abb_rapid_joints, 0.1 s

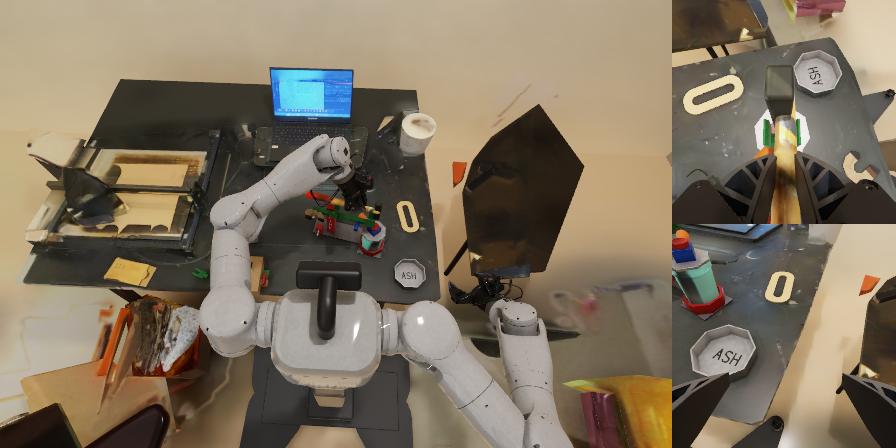R joints 3 51 -31 -121 49 10 32, 247 -422 165, 73 27 -63, 35 -93 1, 89. L joints 10 -76 -18 -69 -13 39 -80, 454 -90 253, -11 -45 -88, -97 22 1, 17. Camera -198 -22 1261, 50 2 -86, 5 -100 1
T_ROB_R: MoveAbsJ [3.1,50.7,-30.6,-121.2,48.6,9.7,31.9], vmax, fine, tool0;
T_ROB_R: g_MoveTo 89.2;
T_ROB_L: MoveAbsJ [10.3,-75.9,-17.6,-69.2,-12.6,39.2,-80.2], vmax, fine, tool0;
T_ROB_L: g_MoveTo 17.2;

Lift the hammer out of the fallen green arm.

T_ROB_R: MoveAbsJ [1.4,46.2,-28.0,-127.9,49.2,23.0,26.4], vmax, fine, tool0;
T_ROB_L: MoveAbsJ [6.5,-73.8,-14.8,-70.0,-18.6,41.4,-76.9], vmax, fine, tool0;
T_ROB_L: g_MoveTo 0.0;
